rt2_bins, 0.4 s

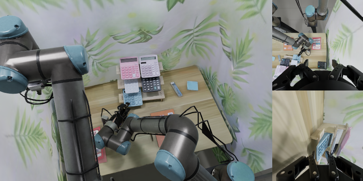R 535 101 63, 68 -67 -30, 36 -5 93, 42. L 445 399 537, 0 0 -100, 2 100 0, 87. Camera -23 191 1201, 50 -13 -86, -25 -97 0

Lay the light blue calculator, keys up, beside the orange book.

0 138 118 123 128 128 128 132 128 128 128 128 128 128 0
